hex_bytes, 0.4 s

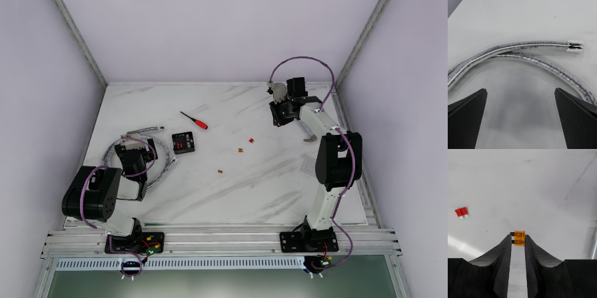R 225 848 630, -29 81 51, 87 0 50, 17. L -334 881 523, -27 21 94, 96 6 26, 84. Camera 945, 1 86 50, 100 -1 0

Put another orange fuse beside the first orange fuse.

6F654D77877F7D18E8FFF800800800800800800000
